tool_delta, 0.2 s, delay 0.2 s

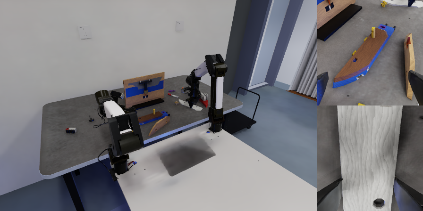R 256 653 1145, 1 100 0, 66 -1 75, 54. L -161 494 812, 44 49 76, 87 0 -50, 88. Camera 666, 0 49 87, 100 0 0

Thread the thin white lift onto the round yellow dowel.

R511490462500500494459 L500500500500500500501
